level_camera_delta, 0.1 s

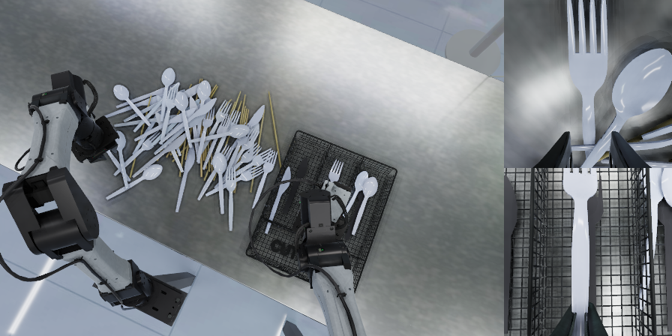R 158 941 115, 20 87 45, 92 -1 -39, 7. L -350 958 263, 6 99 -10, 80 1 60, 26. Camera 1002, 0 97 23, 100 0 0

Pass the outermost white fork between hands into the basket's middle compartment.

R499526504500501500493 L498530500501500500499
